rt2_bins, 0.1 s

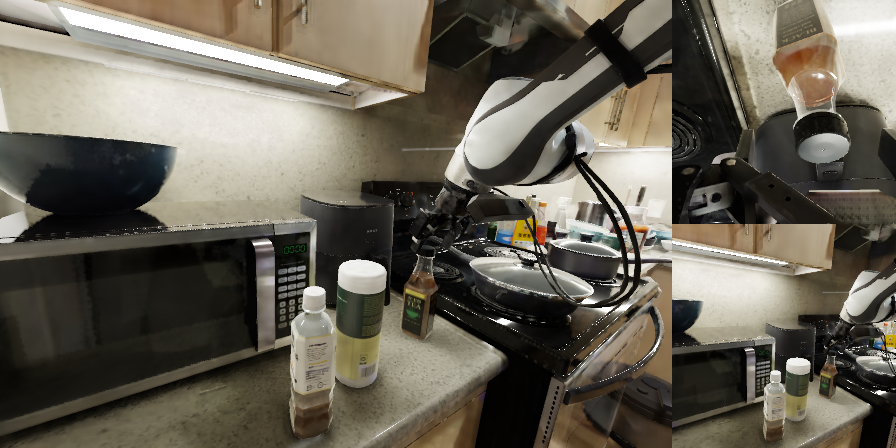R 663 -48 214, 41 -4 -91, 6 100 -1, 88. Camera 261 423 386, 85 -48 -21, -48 -88 5

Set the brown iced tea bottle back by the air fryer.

0 129 128 126 128 128 128 1
